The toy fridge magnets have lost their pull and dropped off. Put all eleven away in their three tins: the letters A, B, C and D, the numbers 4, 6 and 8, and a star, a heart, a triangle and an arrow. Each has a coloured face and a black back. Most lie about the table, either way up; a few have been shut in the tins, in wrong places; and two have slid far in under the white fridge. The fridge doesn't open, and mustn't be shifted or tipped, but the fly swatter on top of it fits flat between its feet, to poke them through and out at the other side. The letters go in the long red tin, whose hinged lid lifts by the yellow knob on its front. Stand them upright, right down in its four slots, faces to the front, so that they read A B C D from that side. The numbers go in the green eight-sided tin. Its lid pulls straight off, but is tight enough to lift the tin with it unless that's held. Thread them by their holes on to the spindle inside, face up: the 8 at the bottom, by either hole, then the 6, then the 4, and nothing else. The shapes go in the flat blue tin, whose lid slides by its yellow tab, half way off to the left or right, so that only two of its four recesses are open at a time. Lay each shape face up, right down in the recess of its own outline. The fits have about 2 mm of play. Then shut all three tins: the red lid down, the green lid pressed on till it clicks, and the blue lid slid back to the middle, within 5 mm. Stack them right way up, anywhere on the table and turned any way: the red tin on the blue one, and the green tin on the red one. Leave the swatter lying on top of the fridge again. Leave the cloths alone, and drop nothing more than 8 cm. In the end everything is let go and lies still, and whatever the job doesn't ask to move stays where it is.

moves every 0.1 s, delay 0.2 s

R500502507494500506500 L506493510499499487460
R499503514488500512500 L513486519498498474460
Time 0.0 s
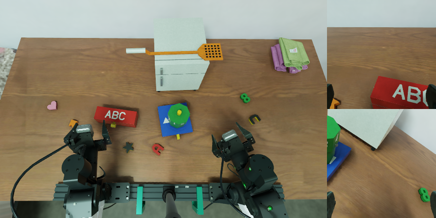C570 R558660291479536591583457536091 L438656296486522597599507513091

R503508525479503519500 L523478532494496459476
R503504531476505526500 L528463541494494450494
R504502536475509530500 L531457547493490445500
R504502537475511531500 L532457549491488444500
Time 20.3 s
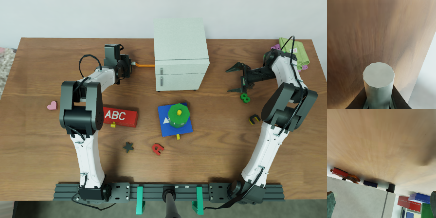C570 R579691355429569513504522403091 L465694384524570567501431572017

L505503500499498502490
L505503500499498502490
L505503500500498502490
L506503499499498503490
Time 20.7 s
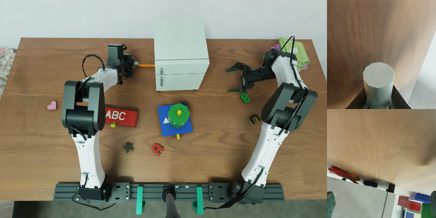C570 R579691355429569513504522403091 L467694384524570567501430572017

L507504499499498503490
L507503500499498503490
L507504500499498502490
L507504499499497502490
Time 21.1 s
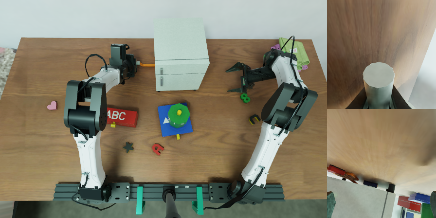C570 R579691355429569513504522403091 L470694384524570568501430572017

L507504499499497503490
L507504499499498503490
L506503500499498503490
L506503500499498502490
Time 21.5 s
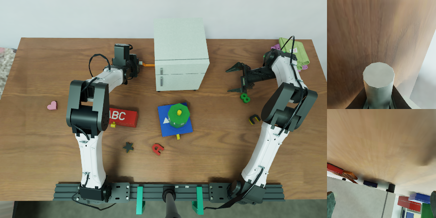C570 R579691355429569513504522403091 L473694384524570568501430572017

L506503499499497502490
L506504499499497503490
L507504499499498503490
L505504499499498503490
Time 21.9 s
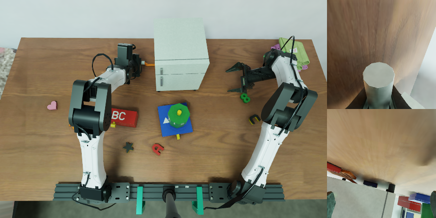C570 R579691355429569513504522403091 L476694385524570568501430572017

L504503499499498502490
L504503499499498502490
L506503499499498502490
L507503499499498501490
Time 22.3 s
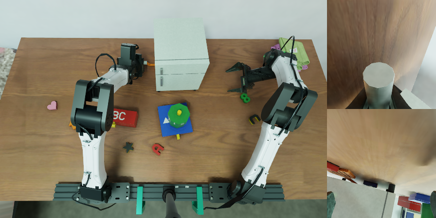C570 R579691355429569513504522403091 L479693385524569568500430571017

L508502499499498501490
L507502499499497501490
L505502499499497502490
L502503499499497502490
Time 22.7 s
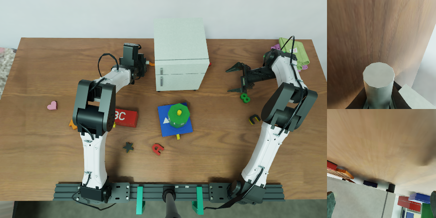C570 R579691355429569513504522403091 L482693385525569568499430571017

L499504499499498502490
L497504499498498502490
L497504499499498503490
L497503499499498503490
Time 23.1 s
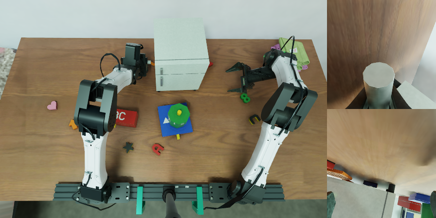C570 R579691355429569513504522403091 L483693385525569568499430572017

L498503499
L499502499
hold
hold
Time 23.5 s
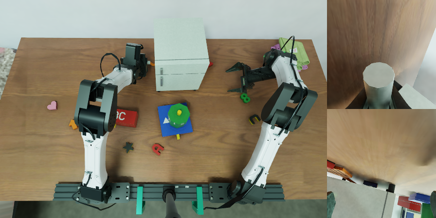C570 R579691355429569513504522403091 L482694385523570568499431572017

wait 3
L492499497
L483498495
L471497492500499501490
L461496488
L451493489
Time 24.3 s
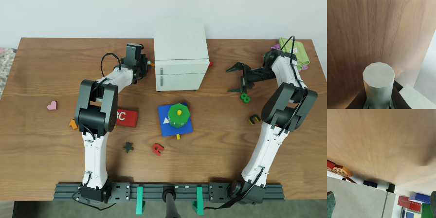C570 R579691355429569513504522403091 L480695384523570567498431573017

L447490492501500503490
L450488493502501503490
L453488493502502502490
L455488492502503502490
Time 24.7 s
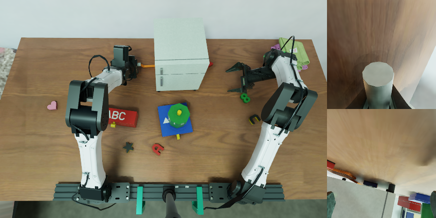C570 R579691355429569513504522403091 L466695383520572567496432574017

L456488492502504502490
L457488490502504502490
L458487489502503501490
L458487488502502501490
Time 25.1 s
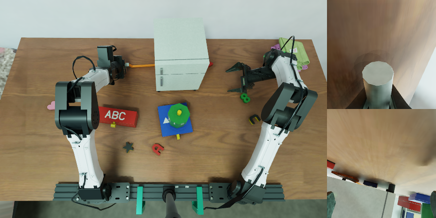C570 R579691355429569513504522403091 L450696383519572567496432573017

L458487486502502501490
L459487485502502501490
L459486485502502501490
L459486484502501501490
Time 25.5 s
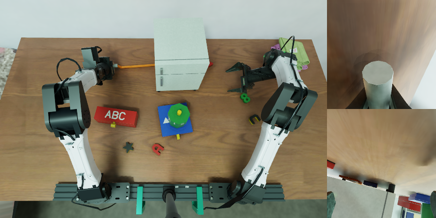C570 R579691355429569513504522403091 L436696381517572567494433574017

L460486484503501501490
L460486483503501501490
L461486483503502501490
L462485483503502501490
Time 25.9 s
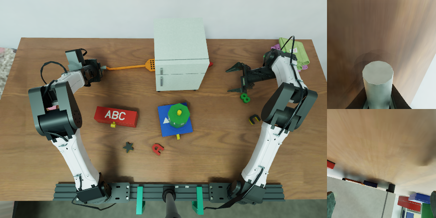C570 R579691355429569513504522403091 L422696377515572568492433574017

L462483483503502501490
L467482482503502501490
L471479482504502502490
L484481478504503502490
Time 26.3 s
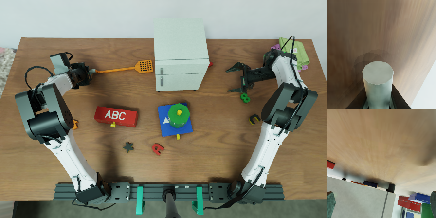C570 R579691355429569513504522403091 L411696373515573567490434574017

L497483472504503501490
L506485468504504500490
L509487467504504500490
L507487471503504500490
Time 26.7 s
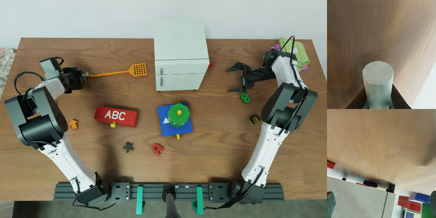C570 R579691355429569513504522403091 L408696365513573567490433574017

L505487475503503500490
L503486484504503500490
L502487489504503500490
L501487493504503500490
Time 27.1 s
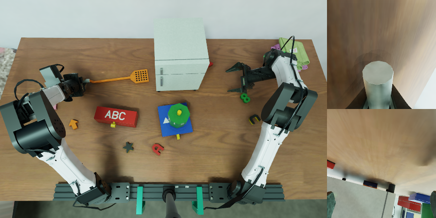C570 R579691355429569513504522403091 L409696359514573567490434574017

L501486494504503500490
L501486494504503500490
L501486494504502500490
L501487497504502500490
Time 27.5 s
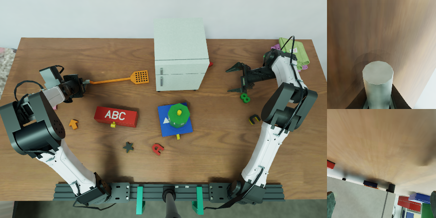C570 R579691355429569513504522403091 L409695358514573567491433574017

L502492499
L502497499
L501501498
hold
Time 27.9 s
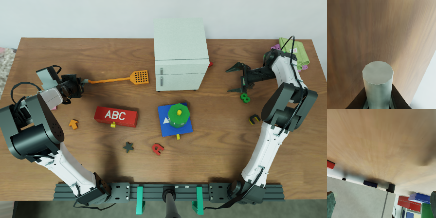C570 R579691355429569513504522403091 L409692358515570570493431572017

hold
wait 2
L502501500
L505503500499500501490
L507504501
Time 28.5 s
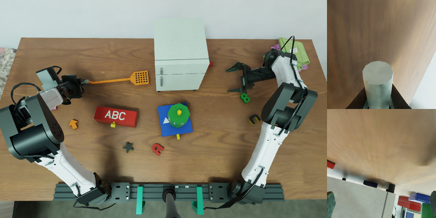C570 R579691355429569513504522403091 L410693357516570569492431572017

L508504501499500502490
L509505502
L511505502
L509504502499500502490
